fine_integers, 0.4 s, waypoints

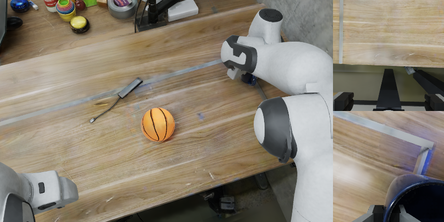R 649 -476 93, 0 0 -100, 34 -94 0, 7. L 325 255 312, -3 0 -100, 0 -100 0, 78. Camera 148 8 1014, 42 -14 -90, -31 -95 0
64873,-47578,9318,-30951,-5382,-44,679,32546,25537,31162,31391,71,-521,7800

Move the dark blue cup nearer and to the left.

64888,-47651,12037,-30951,-5386,-59,0,32545,25537,31160,31391,71,-522,7800
